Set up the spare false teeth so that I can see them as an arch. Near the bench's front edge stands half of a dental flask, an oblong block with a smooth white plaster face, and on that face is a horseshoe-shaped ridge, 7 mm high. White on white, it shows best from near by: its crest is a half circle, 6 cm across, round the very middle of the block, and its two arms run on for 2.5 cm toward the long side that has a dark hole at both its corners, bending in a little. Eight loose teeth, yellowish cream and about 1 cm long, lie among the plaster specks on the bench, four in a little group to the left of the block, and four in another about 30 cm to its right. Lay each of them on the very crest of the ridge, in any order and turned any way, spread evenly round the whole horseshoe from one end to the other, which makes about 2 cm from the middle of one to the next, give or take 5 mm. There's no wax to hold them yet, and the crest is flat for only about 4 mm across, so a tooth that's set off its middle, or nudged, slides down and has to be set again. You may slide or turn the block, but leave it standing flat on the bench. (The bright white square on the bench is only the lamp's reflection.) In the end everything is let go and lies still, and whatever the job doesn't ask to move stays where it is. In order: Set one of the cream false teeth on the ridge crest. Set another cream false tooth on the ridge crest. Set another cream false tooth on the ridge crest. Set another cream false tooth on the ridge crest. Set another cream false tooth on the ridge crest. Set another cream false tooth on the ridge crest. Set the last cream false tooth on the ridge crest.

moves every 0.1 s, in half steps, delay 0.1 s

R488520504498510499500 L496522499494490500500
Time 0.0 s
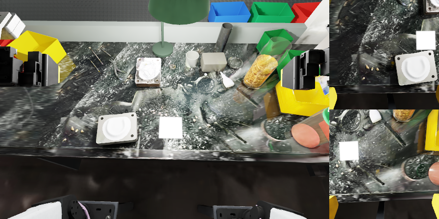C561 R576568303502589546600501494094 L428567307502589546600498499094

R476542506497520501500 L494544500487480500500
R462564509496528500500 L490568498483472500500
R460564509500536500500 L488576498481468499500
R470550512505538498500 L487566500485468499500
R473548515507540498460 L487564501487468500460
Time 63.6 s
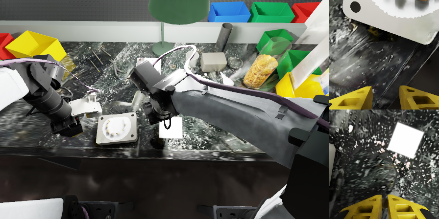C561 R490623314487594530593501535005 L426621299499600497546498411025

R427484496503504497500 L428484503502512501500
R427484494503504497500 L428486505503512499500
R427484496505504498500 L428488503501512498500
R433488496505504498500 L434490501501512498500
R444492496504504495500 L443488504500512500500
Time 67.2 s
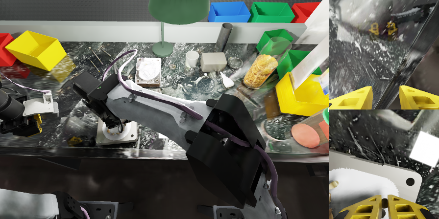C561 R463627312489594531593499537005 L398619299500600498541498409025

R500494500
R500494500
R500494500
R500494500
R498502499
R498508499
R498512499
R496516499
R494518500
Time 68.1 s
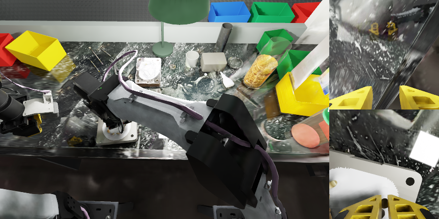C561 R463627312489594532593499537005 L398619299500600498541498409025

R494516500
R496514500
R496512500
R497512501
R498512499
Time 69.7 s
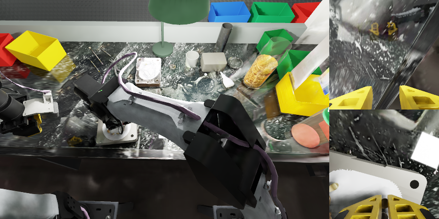C561 R462629312488594532593500537005 L398619299500600498541499409025

R500502500
hold
hold
hold
R500498500500500500520
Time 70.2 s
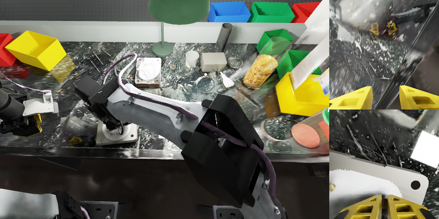C561 R462630312488594532593499537005 L398619299500600498541499409025

R500498500500500500520
R500498500500500500513
hold
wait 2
R496454499
R493410497
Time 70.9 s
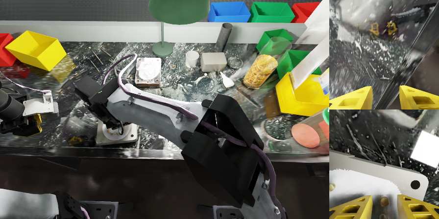C561 R462629312489594531593499537024 L398619299500600498541499409025

R489386468
R492390435
R510438433496502494500
R518456458498504495500
R520456493504508501500
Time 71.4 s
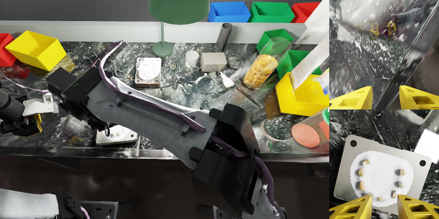C561 R458617304488595529592499540024 L398619299500600498541499409025

R517456511507508505500
R512454513508508507500
R510454514508506507500
R508458512508506507500
R505472508505504504500
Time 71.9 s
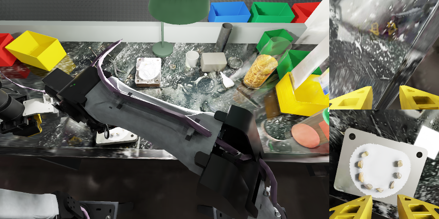C561 R459613303489595530592499538024 L398619299500600498541499409025

R500490504
R499504502
R500510500
R501512498
R500512500
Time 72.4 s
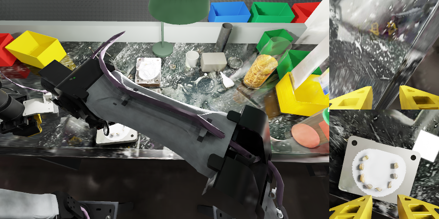C561 R460609304488594532593500537024 L398619299500600498541499409025

R500512500
R498512499
R498512499
R498512499
R498512499
R498510499
R498510499
R498506499
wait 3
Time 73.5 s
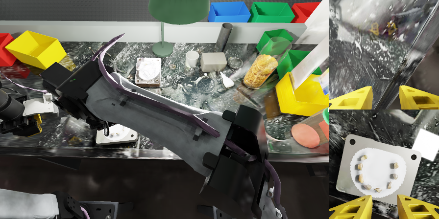C561 R460611304489594532593499537024 L398619299500600498541499409025

hold
hold
hold
hold
hold
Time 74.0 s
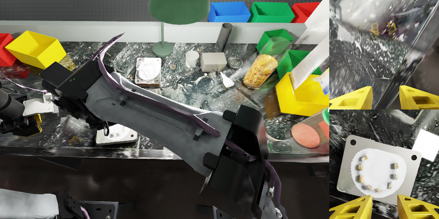C561 R460611304488594532593499537024 L398619299500600498541499409025

hold
hold
hold
hold
hold
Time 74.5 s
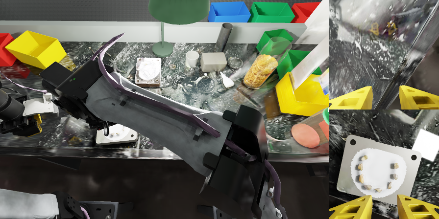C561 R460611304488594532593499537024 L398619299500600498541499409025

done
